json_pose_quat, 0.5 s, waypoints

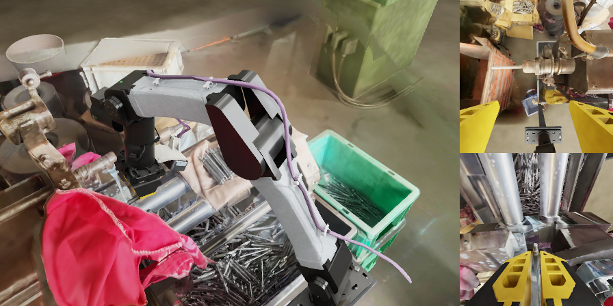R 387 -144 79, -8 21 -97, -100 3 8, 8. L 280 353 296, 46 -1 -89, 0 -100 1, 93. Camera -102 4 706, 53 -43 -73, -63 -78 -1
{"right": {"position": [0.387, -0.144, 0.079], "rotation": [0.045, -0.689, 0.716, 0.103], "gripper": 0.008}, "left": {"position": [0.280, 0.353, 0.296], "rotation": [0.007, 0.971, 0.000, 0.237], "gripper": 0.093}}

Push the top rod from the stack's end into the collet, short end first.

{"right": {"position": [0.385, -0.140, 0.079], "rotation": [0.042, -0.697, 0.709, 0.100], "gripper": 0.000}}
